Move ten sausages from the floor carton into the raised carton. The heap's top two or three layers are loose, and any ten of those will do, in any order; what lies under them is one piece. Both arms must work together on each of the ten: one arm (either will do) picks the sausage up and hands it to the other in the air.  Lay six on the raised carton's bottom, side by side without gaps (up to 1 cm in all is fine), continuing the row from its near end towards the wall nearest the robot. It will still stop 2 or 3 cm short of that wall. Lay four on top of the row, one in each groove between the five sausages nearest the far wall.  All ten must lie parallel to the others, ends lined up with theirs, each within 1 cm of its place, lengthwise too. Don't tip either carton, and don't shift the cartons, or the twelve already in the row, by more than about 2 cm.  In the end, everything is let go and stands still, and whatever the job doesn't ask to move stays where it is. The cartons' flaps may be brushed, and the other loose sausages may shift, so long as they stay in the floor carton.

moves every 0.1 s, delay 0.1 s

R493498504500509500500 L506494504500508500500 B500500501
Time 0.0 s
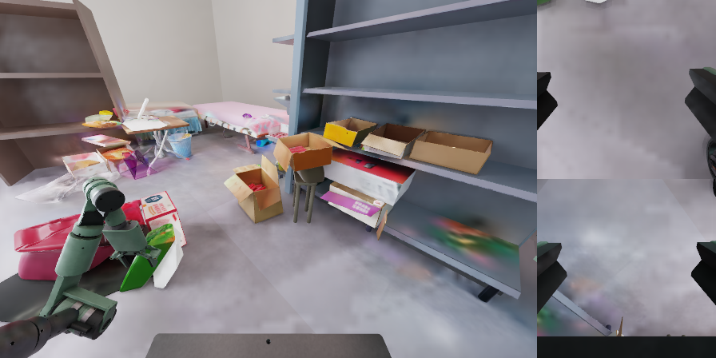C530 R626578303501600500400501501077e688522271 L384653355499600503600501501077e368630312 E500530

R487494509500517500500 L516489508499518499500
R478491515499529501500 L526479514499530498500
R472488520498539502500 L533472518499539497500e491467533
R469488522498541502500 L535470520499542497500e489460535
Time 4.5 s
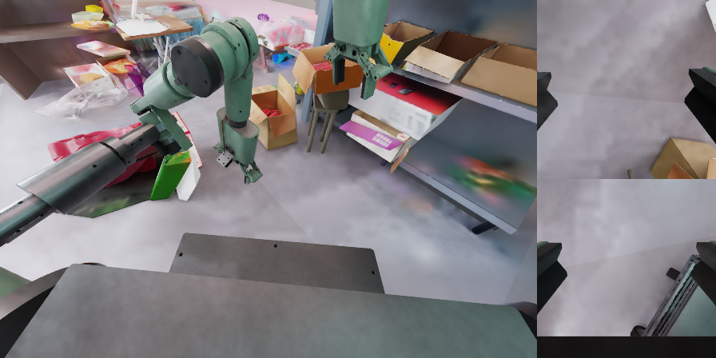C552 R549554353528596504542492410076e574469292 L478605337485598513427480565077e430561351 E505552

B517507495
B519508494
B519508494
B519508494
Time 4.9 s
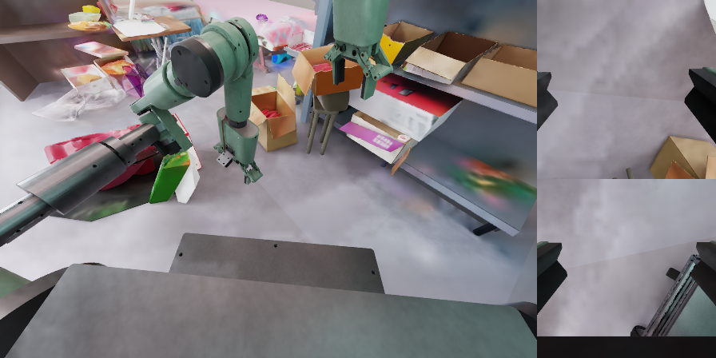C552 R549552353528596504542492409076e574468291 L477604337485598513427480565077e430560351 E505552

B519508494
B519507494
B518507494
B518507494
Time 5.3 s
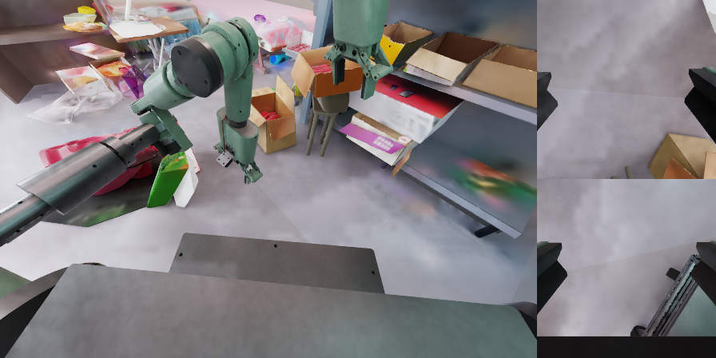C552 R548553353528596505543492410076e574469292 L477605336485598513426480564077e430561350 E505552

B518508494
B519508494
B519508494
B519508494
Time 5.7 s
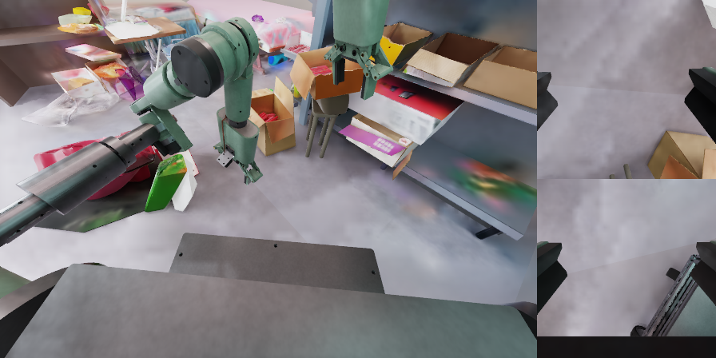C552 R548552350528596505542492410076e574467288 L477603333485598513426480564077e430559347 E505552

B519508494
B519508494
B519508494
B519508494
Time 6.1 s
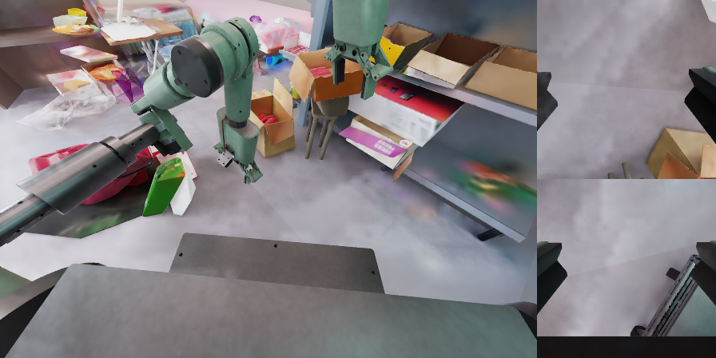C552 R548552353528596505542492410076e573467291 L476603336485598513426480565077e429559350 E505552

B518508494
B518507494
B518507494
B519507494
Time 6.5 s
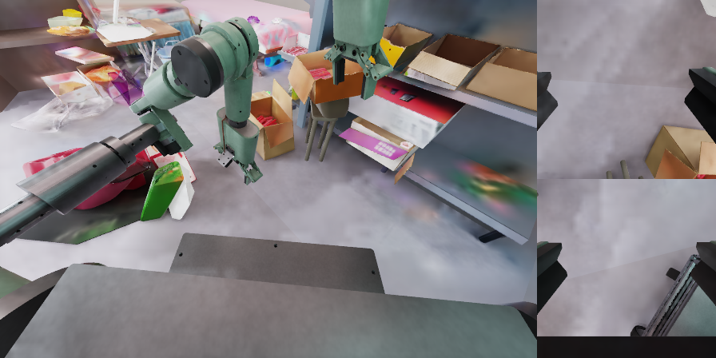C553 R549555352528596504541492409076e573470290 L477606336485598514427480565077e430562351 E505552

B519508494
B519508494
B519508494
B519508494
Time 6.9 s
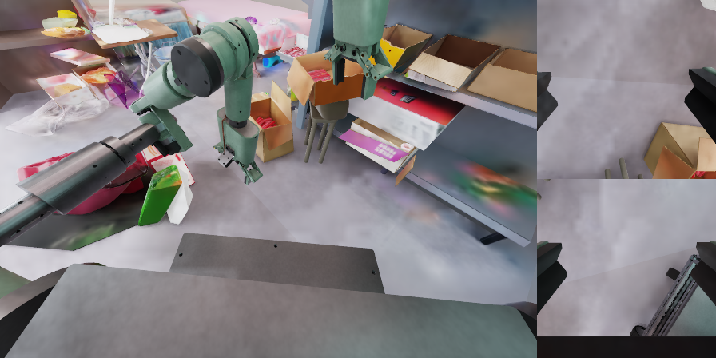C552 R547554355528596504542492410076e572470293 L476606338485598513427480565077e428562352 E505552

B518508494
B518508494
B518508494
B519508494
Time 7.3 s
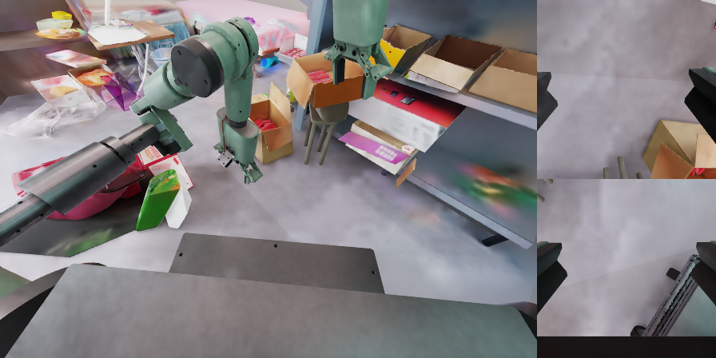C552 R547552353528596505542492410076e572468291 L476604336485598513426480565077e428560350 E505552

B519508494
B519508494
B519508494
B518507494
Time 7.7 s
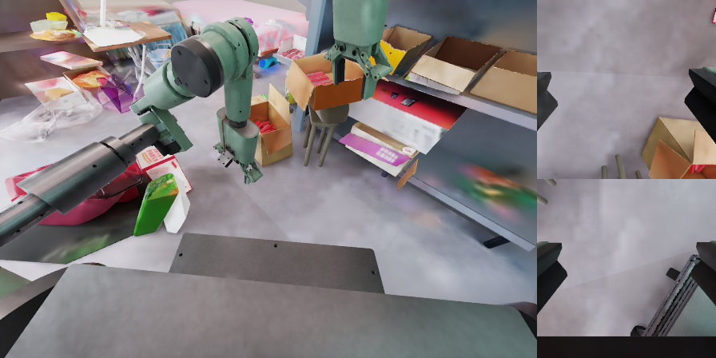C552 R552549351528596505543492410076e577465289 L480601334485598513426480564077e433557348 E505552

B518507494
B518507494
B519508494
B519508494
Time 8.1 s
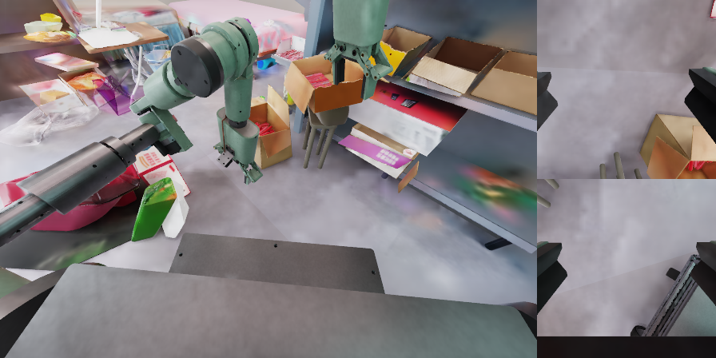C553 R547554352528596505543492410076e573470290 L476606335485598513426480564077e428562348 E505552

B519508494
B519508494
B518508494
B518508494
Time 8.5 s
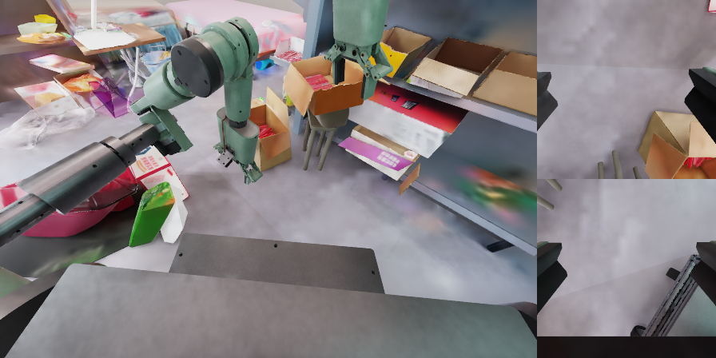C552 R549553354528596505543492410076e575469292 L478605337485598513426480564077e431561351 E505552

B518508494
B519508494
B519508494
B519508494
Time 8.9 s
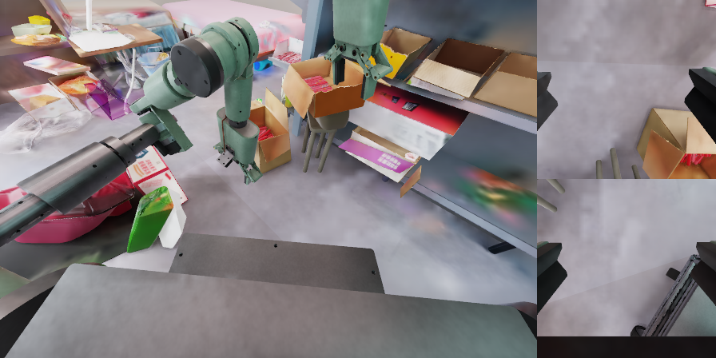C552 R549552347528596505542492410076e574468285 L477604330485598513426480564077e430560344 E505552

B519508494
B518508494
B518508494
B518508494
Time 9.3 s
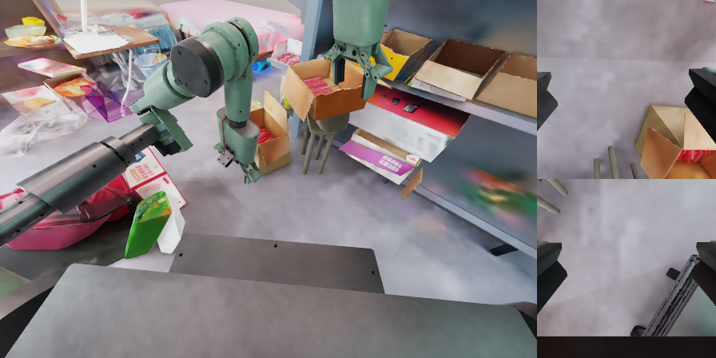C552 R551557352528596504542492410076e576473291 L479609336485598513426480565077e432565350 E505552

B519508494
B519508493
B519507494
B519507494
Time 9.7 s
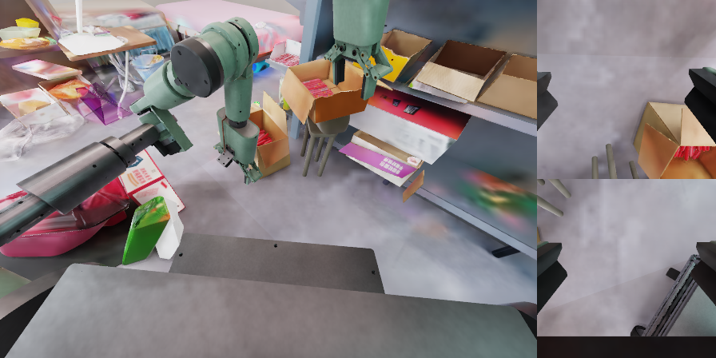C552 R549553355528596505543492410076e575468293 L478604337485598513425480564077e431560350 E505552

B519507494
B518508494
B518508494
B518508494
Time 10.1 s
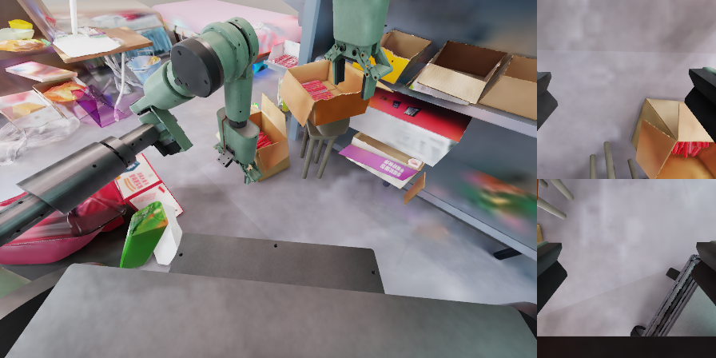C551 R547549355528596505542492410076e572465293 L475601338485598513426480565077e428557352 E505552

B519508494
B519508494
B519508494
B519508494
